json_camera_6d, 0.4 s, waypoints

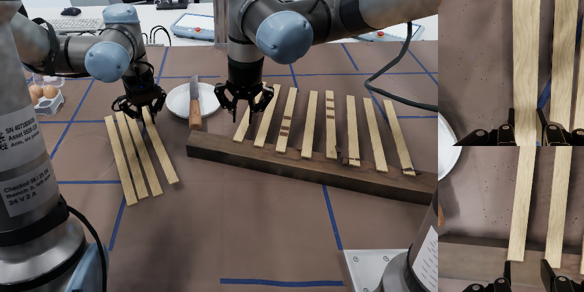R 59 -71 744, 2 69 72, 99 10 -12, 36. L -209 -73 878, 3 70 71, -91 30 -27, 23. Camera 601, -3 -70 -71
{"right": {"position": [0.059, -0.071, 0.744], "rotation": [0.157, -0.716, 0.681, 0.987, 0.101, -0.122], "gripper": 0.036}, "left": {"position": [-0.209, -0.073, 0.878], "rotation": [0.403, 0.644, -0.650, -0.915, 0.304, -0.266], "gripper": 0.023}}

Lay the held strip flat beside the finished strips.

{"right": {"position": [0.050, -0.047, 0.768], "rotation": [0.308, -0.683, 0.662, 0.951, 0.203, -0.234], "gripper": 0.036}, "left": {"position": [-0.209, -0.071, 0.880], "rotation": [0.396, 0.647, -0.651, -0.918, 0.300, -0.261], "gripper": 0.000}}
